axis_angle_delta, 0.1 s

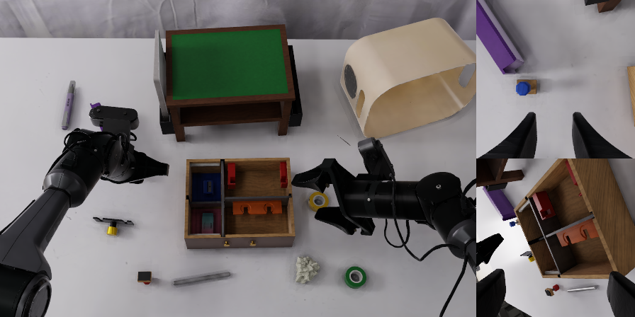R 331 -112 157, 27 73 -62, -39 -51 -77, 79. L 404 214 100, 32 -3 -95, -10 -99 -1, 27. Camera -9 8 972, 45 1 -89, 2 -100 0

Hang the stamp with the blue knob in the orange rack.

right position: 0.0 0.0 0.0; rotation: 0.87 -0.45 -0.20 0.1; gripper: 8.0
left position: 0.7 1.4 -1.1; rotation: -0.46 -0.44 -0.77 1.1; gripper: 3.6
